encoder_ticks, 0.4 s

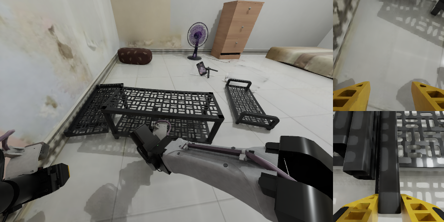R joints 46 100 61 -20 35 42, 347 5 103, 71 -9 -70, -10 -99 2, 22. L joints 37 47 45 -55 9 13, 189 330 177, 53 21 -82, 37 -93 0, 46. Camera 59 -2 547, 76 -5 -65, -4 -100 3
2572,3181,2738,1821,2451,2520,22,2469,2579,2557,1427,2155,2193,46

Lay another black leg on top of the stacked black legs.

2574,3205,2739,1860,2454,2528,0,2469,2579,2557,1427,2155,2194,46
